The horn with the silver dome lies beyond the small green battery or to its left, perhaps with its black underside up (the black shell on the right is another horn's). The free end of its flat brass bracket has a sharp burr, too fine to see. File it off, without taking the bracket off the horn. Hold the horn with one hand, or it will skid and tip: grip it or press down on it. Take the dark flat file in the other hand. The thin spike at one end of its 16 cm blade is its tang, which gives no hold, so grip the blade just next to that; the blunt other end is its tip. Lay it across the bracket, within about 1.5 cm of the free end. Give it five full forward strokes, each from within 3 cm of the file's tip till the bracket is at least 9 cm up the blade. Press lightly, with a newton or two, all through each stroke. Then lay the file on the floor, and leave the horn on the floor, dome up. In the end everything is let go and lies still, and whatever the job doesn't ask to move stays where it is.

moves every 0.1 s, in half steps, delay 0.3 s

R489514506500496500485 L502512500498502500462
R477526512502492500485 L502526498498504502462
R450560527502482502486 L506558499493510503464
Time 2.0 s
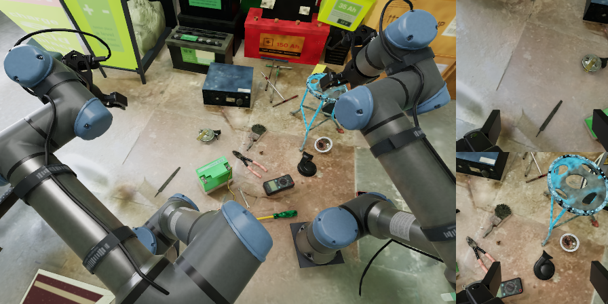C557 R581635397496588548599499510087 L403635380496587549600500509087

R431584537504476503500 L507580497491514502482
R413606546504470503500 L511600498487518502500
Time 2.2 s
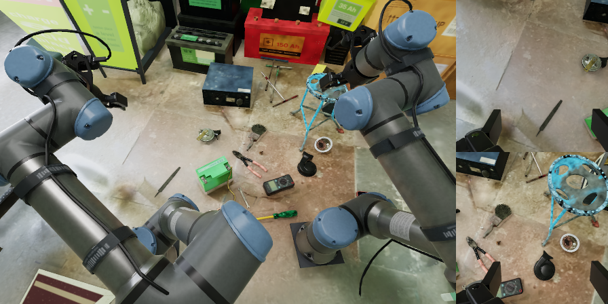C557 R579637398495588548599499512073 L403637380496588548600500508068

R409608547504468503500 L509604496487518504500
R409610549504466503500 L511606498487518504500
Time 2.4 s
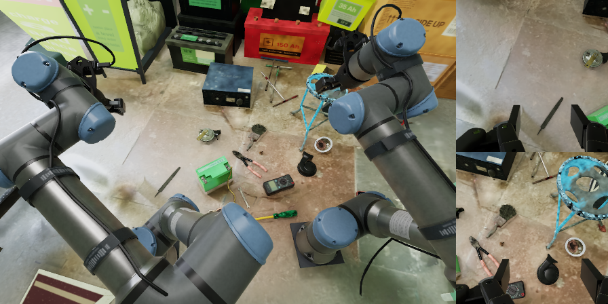C557 R573644401490587548598500519072 L404644380497589546600501504050

R409610549503468505500 L511604498487518504500
R409610547503468505500 L511604498487518502500
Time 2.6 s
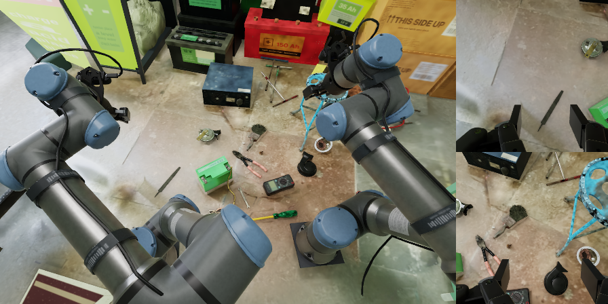C557 R565653405485586548596501529072 L404653380499591542600502498050

R409610547504468503500 L511604496487518504500
R409610547504468503500 L511606496487518504500
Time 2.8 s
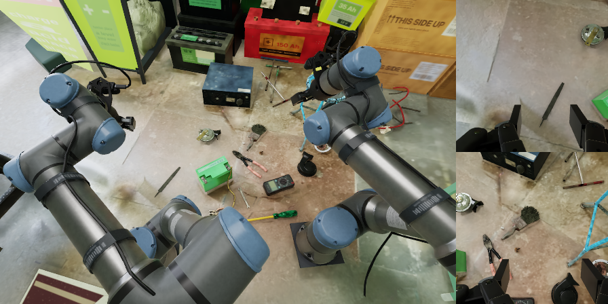C557 R559661409480586548593501537072 L405660380500592540600503494050

R409610547504468503500 L511606496487520504500
R409610547503468505500 L511606498487520504500
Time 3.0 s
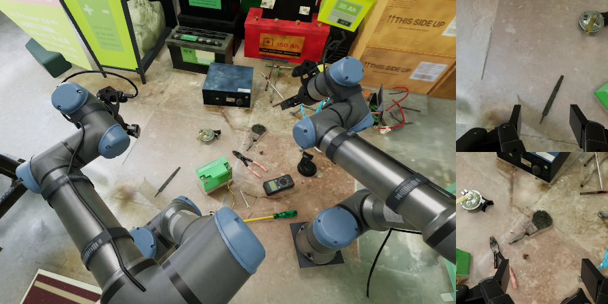C557 R549673414473585546588502548072 L406672379502594535599503487050

R411610547504466503500 L511604498489518504500
R411610545504468503500 L511604498487518504500
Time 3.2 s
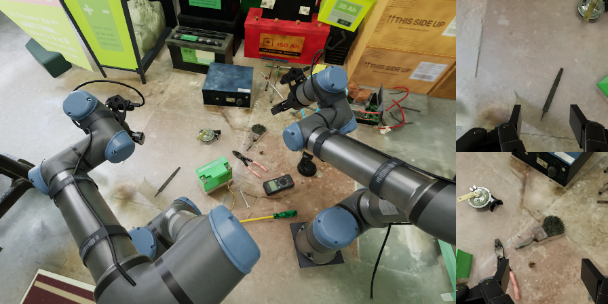C557 R540683419467584544583503556072 L407682379503595531598504481050

R409610545504468503500 L511604496487518502500
R407608546505468505500 L511606496487518502500
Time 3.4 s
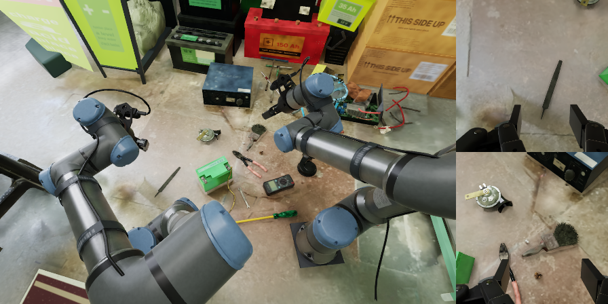C557 R532693423462583541576503565072 L408691379503596527597504474050

R409608549505468503500 L511606496487518504500
R409608549504468503500 L511606496487518504500
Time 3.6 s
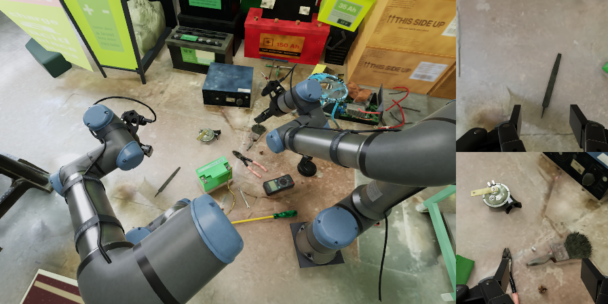C557 R526701426459582539571503570072 L409699379504597524595504470050

R409608549504468503500 L511606496487520504500
R409610547503466505500 L511606496487518502500
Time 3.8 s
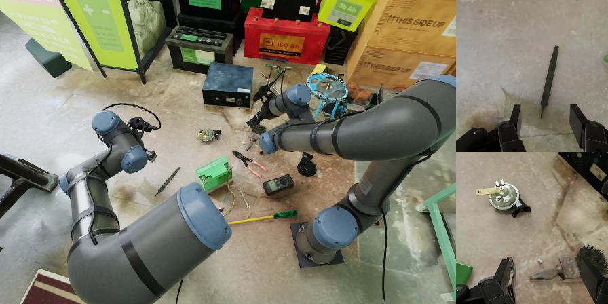C557 R516713432452581535561502579072 L410711378504598519593503464050

R409610547505468505500 L511604496487518504500
R418600543504470503500 L509594498489516502500
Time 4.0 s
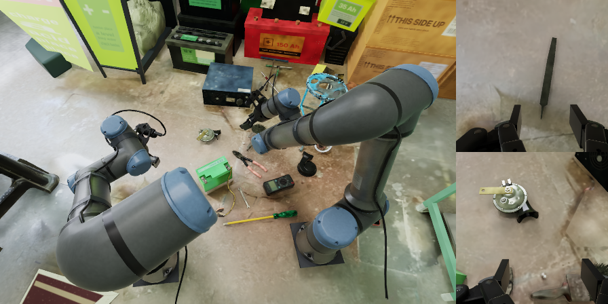C557 R509720435450580532555502583072 L411718378504599515591503459050

R425588538504474503500 L509586498489516502500
R448562526502480500500 L506560499494512501500
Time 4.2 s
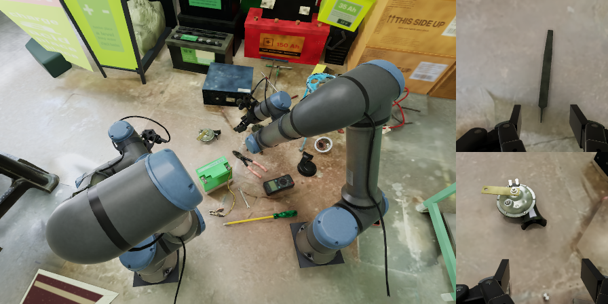C557 R501730440445579527546502589072 L412728377504599511589502454050

R464542517502488502500 L504542499496508501500
R484518507 L502516498
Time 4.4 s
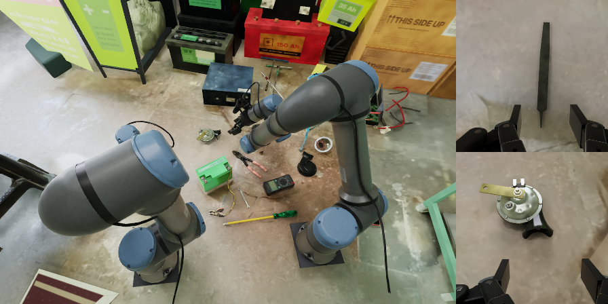C557 R492741444442578522536501593072 L413738377504600507586500449050

R493508503 L500508498
hold
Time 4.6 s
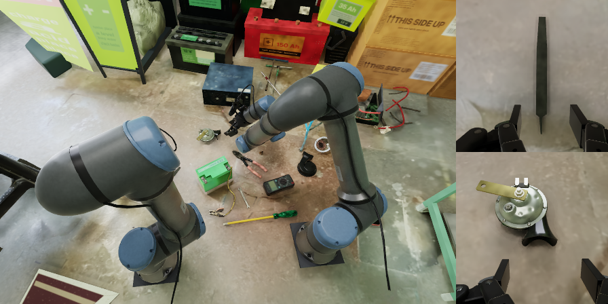C557 R489746446441578520532500595072 L413742377504600505584500446050

hold
hold
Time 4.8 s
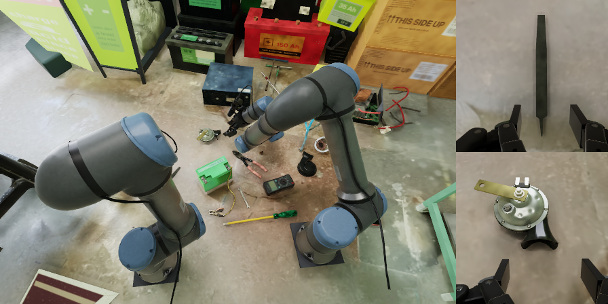C557 R488747447440578519531500595072 L413743377504600505584500446050

R489510502 L497512495500500502483
R481520504 L492524490500500502483
R468536506500502500500 L486546479500500500484
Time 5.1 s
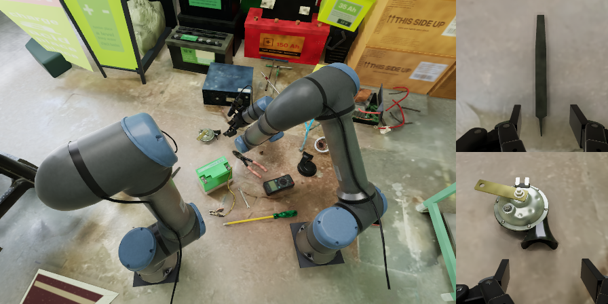C557 R488747446440578519531500595072 L413743377504600505584500446050

R462546509 L481558472
R457550510 L484566470
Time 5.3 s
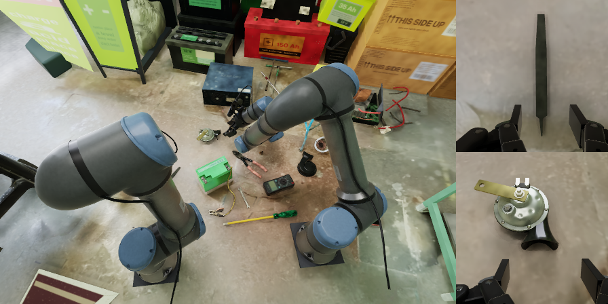C557 R487748447440578519531500595072 L413744376503600505584500446041

R461548511500502500500 L484564476
R470540508 L492556488
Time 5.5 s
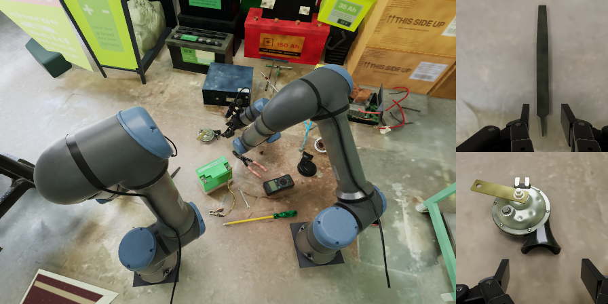C557 R483752447440578520532500595072 L411750374503600505584500446033

R474534507 L499548496
R482522507 L504532501
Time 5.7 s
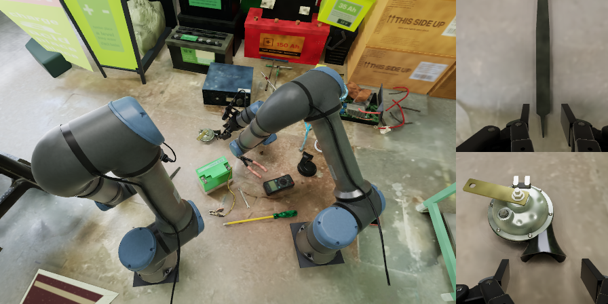C557 R479756448440578520532500595072 L410756371503600505584500446033

R487516505 L502524500
R493510503 L502512502
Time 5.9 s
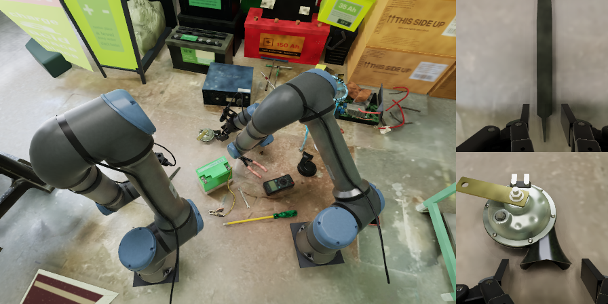C557 R477760449440578520532500595072 L409760371503600505584500446033

R495508503 L502510502
R498504502 L500502502
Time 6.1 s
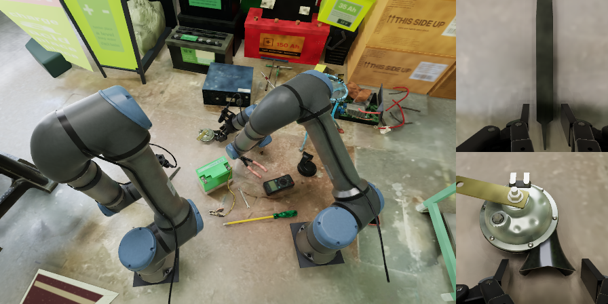C557 R476761449440578520532500595072 L409762371503600505584500446033

hold
hold
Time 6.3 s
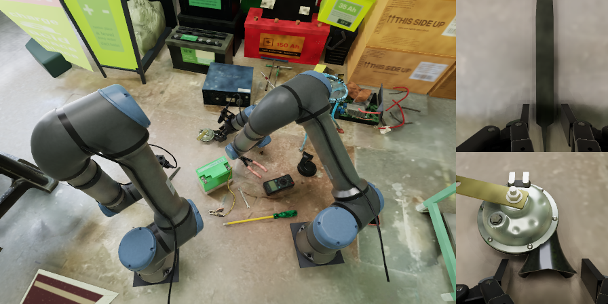C557 R475762450440578520532500595072 L409763371503600505584500446033

hold
hold
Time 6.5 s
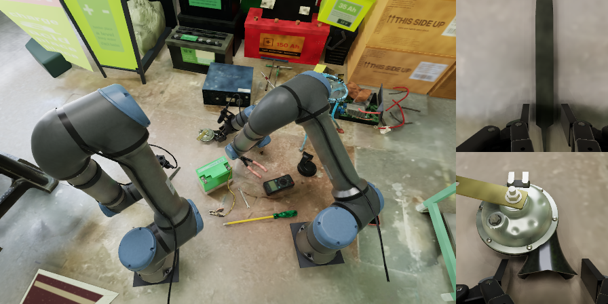C557 R475762450440578520532500595072 L409764371503600505584500446033

R500500500500500500460 L500500500500498500467
R500500500500500500460 L502500500500498500467
R500500500500500500460 L500500500500498500468
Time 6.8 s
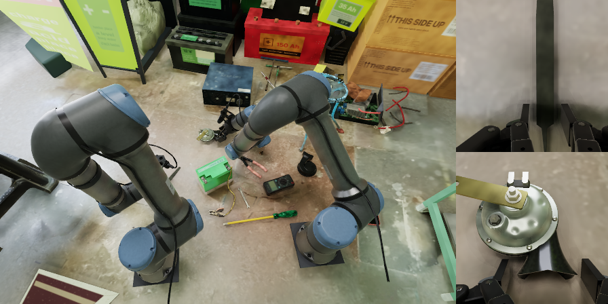C557 R475762450440578520533500595072 L409764371503600505584500446033

R500500500500500500460 L500500500500500500486
R500500500500500500460 L500500500500500500487
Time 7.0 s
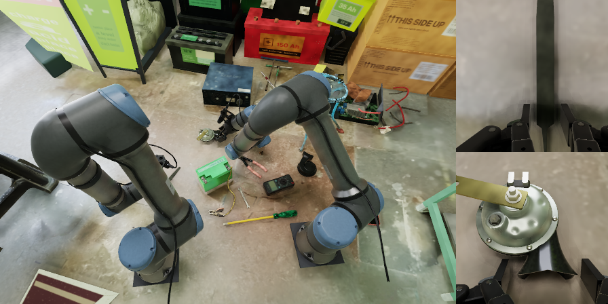C557 R475762450440578520533500595064 L409764371503600505584500446023

R500500500500500500460 L500500500500500500487
R500500500500500500460 L500488500500500500487
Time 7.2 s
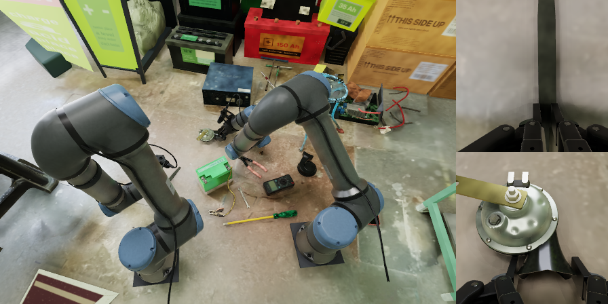C557 R475762450440578520533500595055 L409764371503600505584500446012

L500474500
L500442502
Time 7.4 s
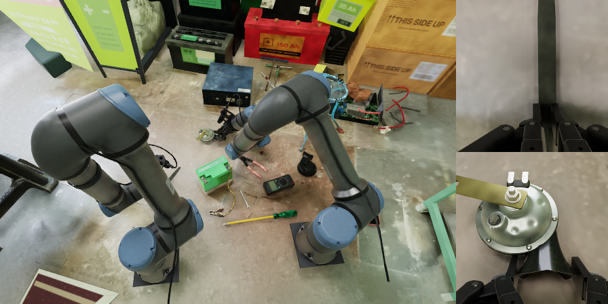C557 R475762450440578520533500595055 L409764371503600505584500446012

L501422504500502500490
L506416522500514500490
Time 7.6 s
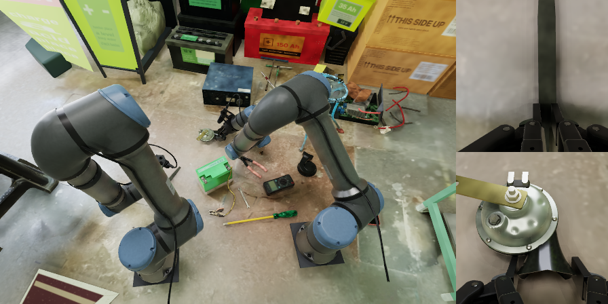C557 R475762450440578520533500595055 L409762371503600505584500446012

L513428535500526500490
L524452564502544500490
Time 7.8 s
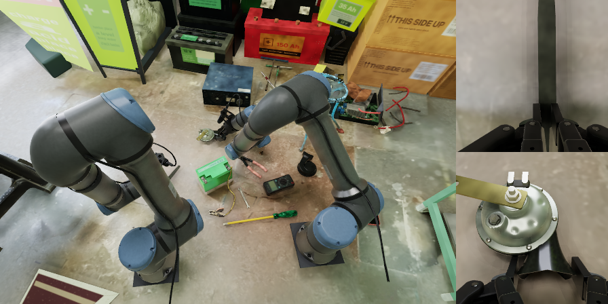C557 R475762450440578520533500595055 L409755371504600505584500446012

L530468582502556500490
L537482597502568500490
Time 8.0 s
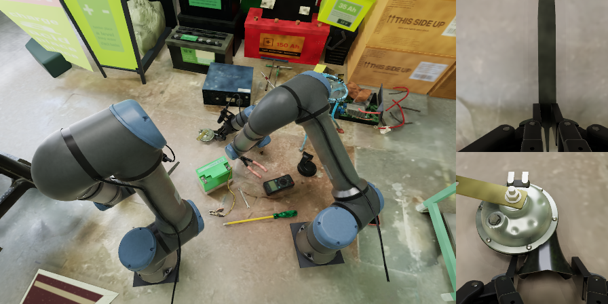C557 R475762450440578520533500595055 L410748374504600504580499440012

L539484600500570500490
L539486598502570500490
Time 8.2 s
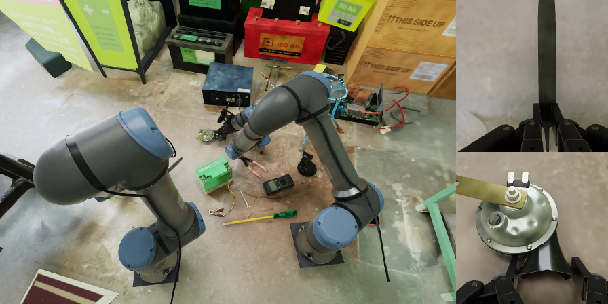C557 R475762450440578520533500595055 L412745379504600505573500431012

L539486600502568500490
L539486598502570500490
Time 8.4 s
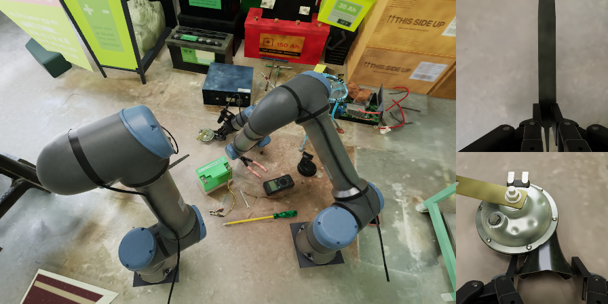C557 R475762450440578520533500595055 L415743388505600504556501417012

L539488600500570500490
L539488600500570500490
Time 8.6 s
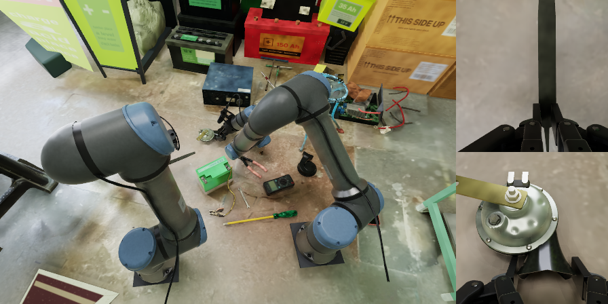C557 R475762450440578520533500595055 L419742397506600503536501407012

L537488599502568500490
L539486600502570500490
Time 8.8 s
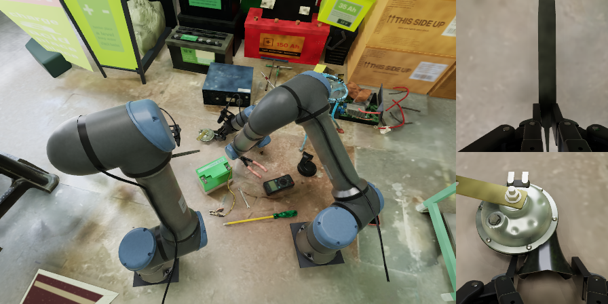C557 R475762450440578520533500595055 L422741406506600503515502401012

L539486598502570500490
L539486600500570500490
